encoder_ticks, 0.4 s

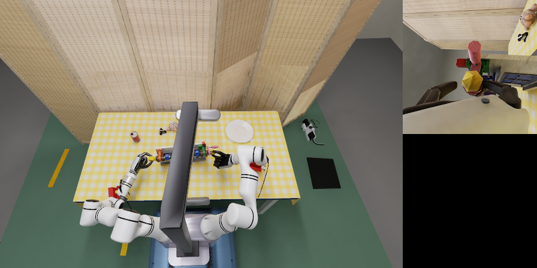R joints 83 -71 -49 -73 -105 65 -147, 433 -149 194, 53 82 21, 11 18 -98, 39, tips -7 70 134, -6 130 141, -14 89 85, -32 88 81, -51 93 79. L joints -19 -92 -14 -65 101 68 -79, 405 215 192, 13 -96 25, 99 14 3, 25, tips 13 73 133, 16 122 140, 20 86 84, 37 87 77, 56 94 73. Camera -163 -44 1365, 53 -3 -85, -5 -100 1
2992,1235,1485,1212,851,2786,376,39,-7,70,134,-6,130,141,-14,89,85,-32,88,81,-51,93,79,1828,1003,1893,1310,3199,2821,1147,25,13,73,133,16,122,140,20,86,84,37,87,77,56,94,73

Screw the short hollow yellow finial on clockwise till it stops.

2880,1227,1599,1138,1005,2743,37,45,-7,71,134,-6,129,141,-14,89,85,-32,88,81,-51,93,79,1828,1003,1893,1310,3199,2821,1147,0,13,73,133,16,121,140,20,86,84,37,87,77,56,94,73
